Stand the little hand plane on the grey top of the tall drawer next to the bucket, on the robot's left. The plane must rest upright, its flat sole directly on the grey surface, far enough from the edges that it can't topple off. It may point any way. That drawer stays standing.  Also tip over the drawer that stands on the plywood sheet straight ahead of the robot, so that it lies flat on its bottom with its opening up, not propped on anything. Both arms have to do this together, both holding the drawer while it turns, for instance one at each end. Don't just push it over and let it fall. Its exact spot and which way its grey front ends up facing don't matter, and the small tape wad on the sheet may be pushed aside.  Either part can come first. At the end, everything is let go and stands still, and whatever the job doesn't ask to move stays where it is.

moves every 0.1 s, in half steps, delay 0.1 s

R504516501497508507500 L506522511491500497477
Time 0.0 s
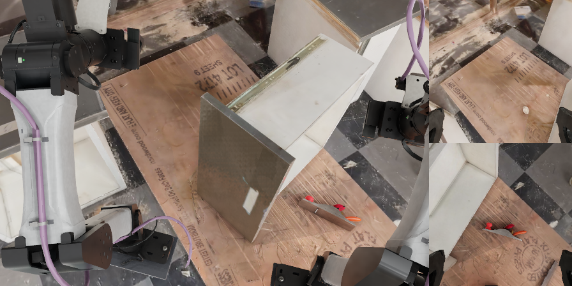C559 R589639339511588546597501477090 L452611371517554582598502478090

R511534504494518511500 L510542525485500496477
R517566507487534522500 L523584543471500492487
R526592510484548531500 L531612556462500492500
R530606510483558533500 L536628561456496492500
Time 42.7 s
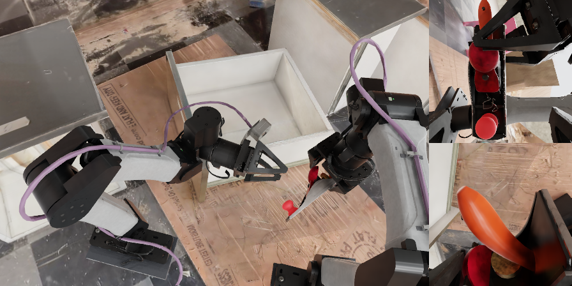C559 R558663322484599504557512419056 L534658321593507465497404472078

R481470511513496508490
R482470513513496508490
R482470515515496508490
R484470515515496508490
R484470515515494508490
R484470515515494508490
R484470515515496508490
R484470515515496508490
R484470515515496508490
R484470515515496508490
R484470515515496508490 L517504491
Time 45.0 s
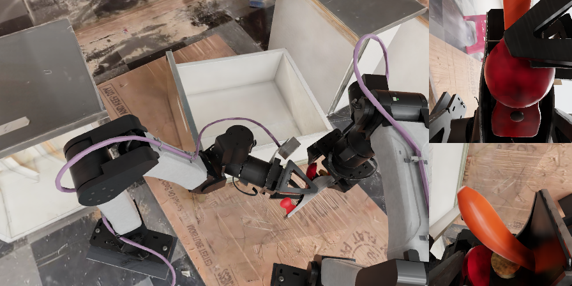C559 R556659323482598509558518421056 L549663312592509463498404473078

R497500507 L511478506499496494500
R497500507 L511480506499496494500
R499500506 L511480506
R499500506 L511482506
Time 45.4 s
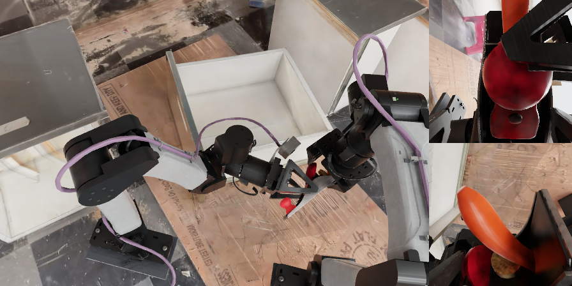C559 R556659323481598509558518421056 L549663312593508463498404473078

R499500506 L511482504
R501500506 L511482504
R501500506 L511482504
R501500506 L511482504
R501500506 L511482506
R501500506 L511482504
R501500506 L511482506
R501502506 L511480506
R501502504 L511480504
R501502504 L511480504501498496460
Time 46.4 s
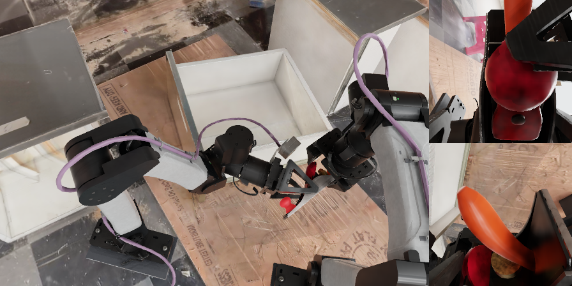C559 R556659323481598509559519421056 L549663312593508463498404473078

R501502504 L511482506501498496460
R501502504 L509488505500498500460
L507500505497496505460
L507500505497496505460
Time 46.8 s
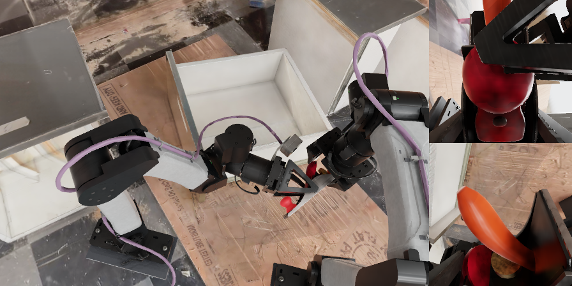C559 R556659324482598510559519421056 L549661312593506463494404471049

L507500505497496505460
L507464505504498489490
L509430505512498474490
R498502500498502502530 L507394503518498461490
R498502500500502502530 L504360501526500445490
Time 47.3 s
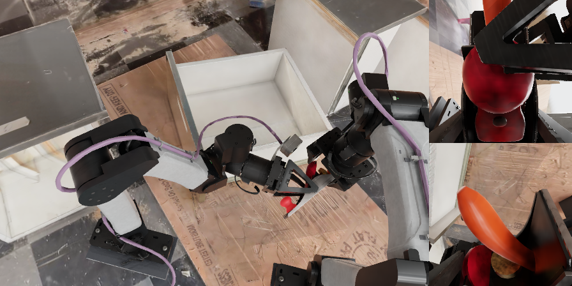C559 R556659324481598510559519421059 L549661312593506463494404471049

R506486501506502501526 L504362501526498447490
R520478501509504495500 L502362502526500447490
R535456503523508488500 L491370509527496451490
R545442501530510485500 L480376515527494453490
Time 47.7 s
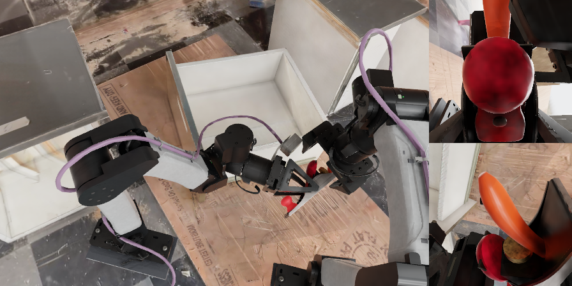C559 R555653325478596517557527422084 L550660313593506464494404471049

R542448498528508484500 L468378543530484461490
R538462498522506485500 L458386569532476469490
R528488498508502487500 L449398601532466481490
R524506498500502488500 L445408616531462491490
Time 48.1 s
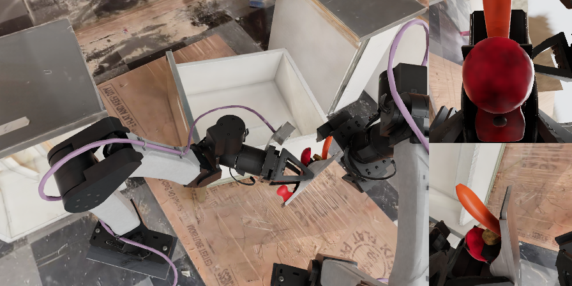C559 R559644325482593532554537425084 L545655322596506474496406466049

R520512499496500488500 L442410622530460497490
R518514501497502490500 L440400626533460501490
R520514501497502490500 L436380625538460500490
R520514501497502490500 L431366620542460500490
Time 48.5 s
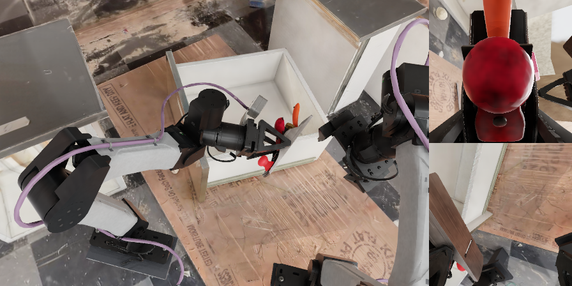C559 R559644325482593532555537425084 L534655342598521497519408466049

R518514501497502490500 L420354611545460503490
R518514501497502490500 L413350604545460505490
R518514501497502490500 L399338596546460509490
R518514501497502490500 L392330587548460513490
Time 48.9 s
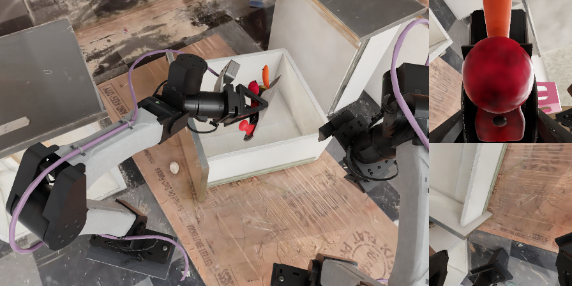C559 R559644325482593532555537425084 L521645361592532522538414466049

R518514501497502490500 L382322573549460515490
R518514501497502490500 L377318559551460517490
R518514501497502490500 L369320542550460521490
R516512502497502492500 L365324533550460525490
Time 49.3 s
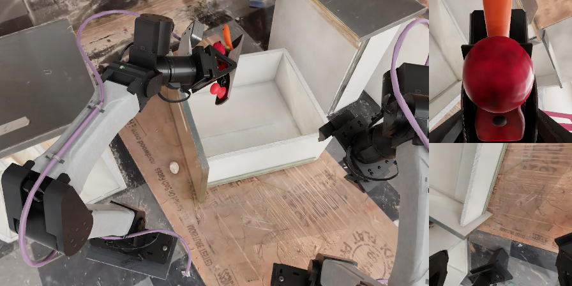C559 R559644325483593532555536425084 L501630375578542546558424471049

R512512502497500494500 L358332522549460529490
R507508503 L351344517546458534490
R502506502 L345366516540456538490
R502506502 L339386516533454544490
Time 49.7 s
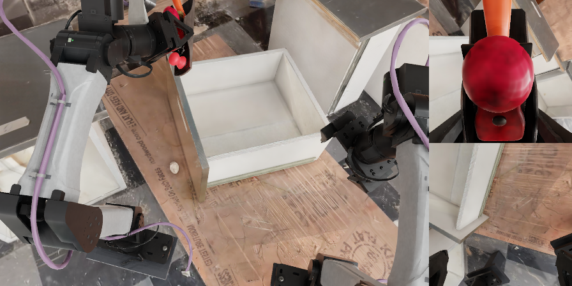C559 R561644325485594532556535424084 L477614380555549568577439481049

R502506502 L332412515526454549490
R500506502 L326424512520454554490
R500506502 L323440505515456556490
R500506502 L320448501509458557490
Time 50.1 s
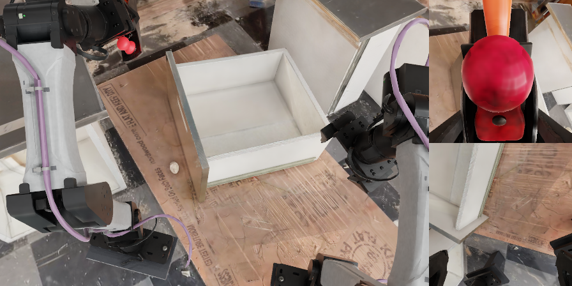C559 R561645325485594531556534425084 L448610382522561576591459506049

R500506502 L321460493502460556490
R500504502 L319468491499462557490
R500504502 L336474486496468553490
R500504502 L350476486495474549490
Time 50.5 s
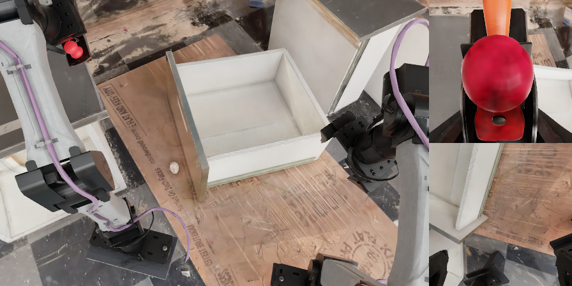C559 R561645325485594531556534425084 L420616380491574567593482531049

R500504502 L377472488501480544490
R500504502 L393468490504484540490
R500504502 L420464496509490535490
R500504502 L438466501513492530490
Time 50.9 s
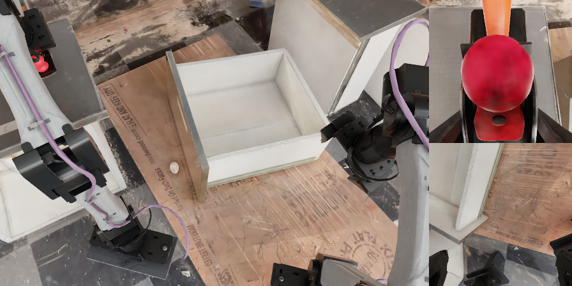C559 R561645325485594531556534424084 L404621376476580555591499541049

L457474511516496524490
L468476519521498521490
L473466522528498522490
L475452522534498525490
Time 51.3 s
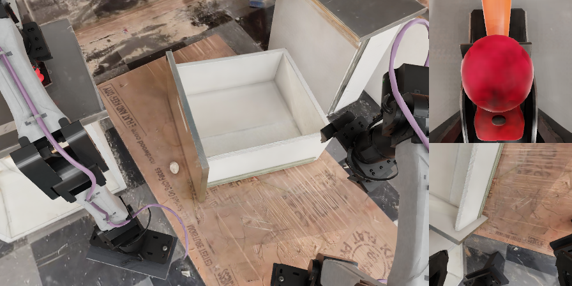C559 R561645325485594531556534424084 L401630375477584548591502541049

L480444515532498522490
L483446509527498520490
L486458504518498513490
L488472500512496510490
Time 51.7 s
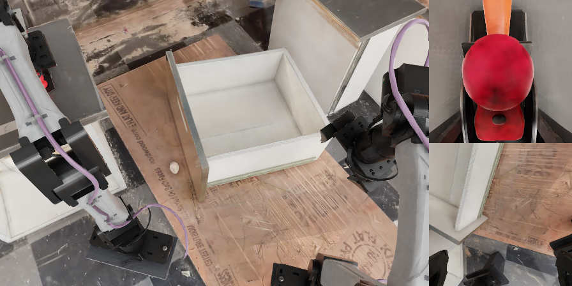C559 R561645325485594531556534424084 L401634375476584548591502541049

L493490493503496504490
L498508484496496499490
L498506484496496499522
L498506484496496501522
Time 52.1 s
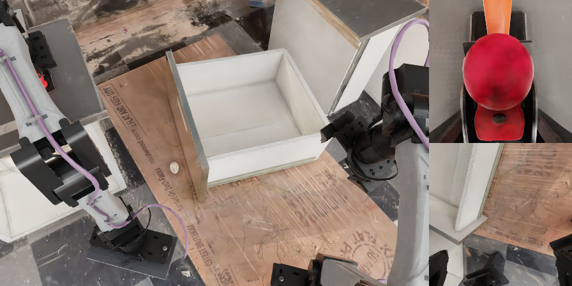C559 R561645325485594531556534424084 L401634375477584548591502541050

L498506484496496501520
L496502486
L496500486
L498500486
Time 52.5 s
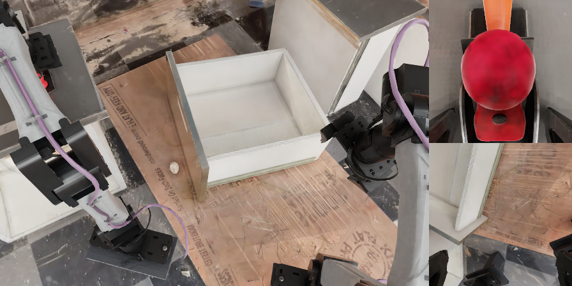C559 R561645325485594531556534424084 L401634375476585547591502541069

L504474473505496503505
L510450460511496506505
L520416442518496509509
L528388433526498512506
L525408450522498511500
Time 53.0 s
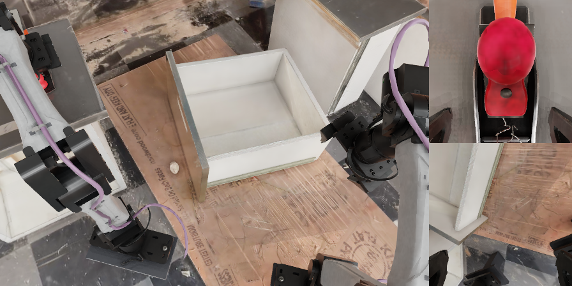C559 R561645325485594531556534424084 L402627369473581552590503543080

L520444469513500506500
L512482486
L505498495
L504496497
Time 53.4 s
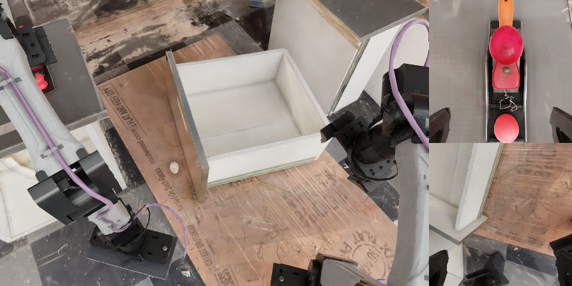C559 R561645325485594531556534424084 L404620365470577556590504543080

L502494498
L502492498
L502492498
L502492498
L502492500
L502492500
L500492500
L500492500
L500492500
L500494498
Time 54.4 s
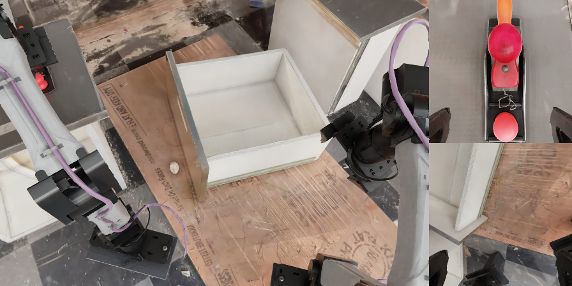C559 R561645325485594531556534424084 L404620365470578555590504543080

L500494498
L500494498
L500494498
L500494498
L500494498
L502494498
L502494500
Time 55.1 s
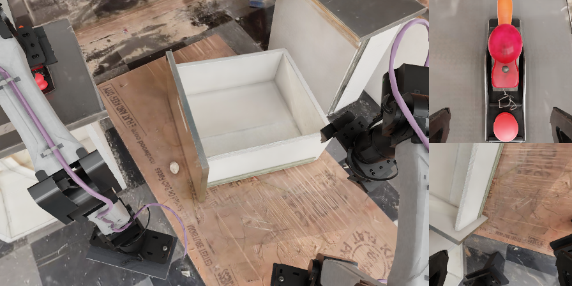C559 R561645325485594531556534424084 L404620365470577556590504543080

hold
hold
hold
hold
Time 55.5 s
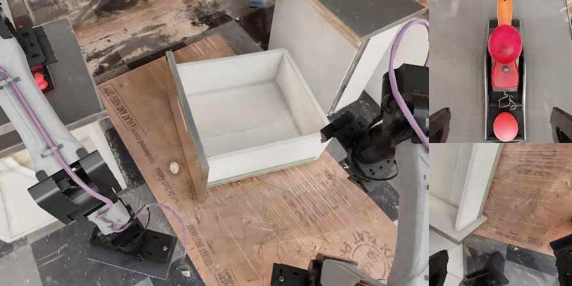C559 R561645325485594531556534424084 L404620365470577556590504543080

done
